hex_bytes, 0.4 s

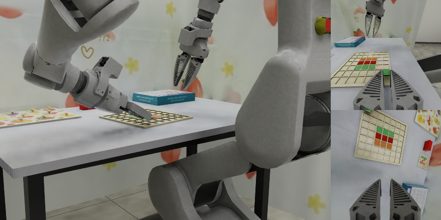R 57 132 1267, -30 94 15, -80 -34 50, 29. L -59 196 1008, 61 45 65, 72 1 -69, 21. Camera 230, 0 18 98, 100 -1 0

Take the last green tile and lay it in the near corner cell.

800800800800800800C2D7AF80D7DA7EA8027FAE36
